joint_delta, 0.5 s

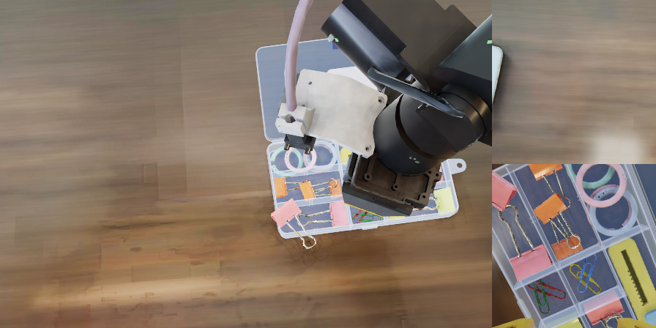R joints 40 94 62 -43 -4 -28, 249 -80 80, 13 22 -97, 93 -36 4, 33. L joints 14 76 97 -84 7 12, 270 354 321, 48 -1 -88, -1 -100 1, 94. Camera 12 17 707, 37 1 -93, -7 -100 -4

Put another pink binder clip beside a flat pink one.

R562612685350509797501 L500500500500500500501
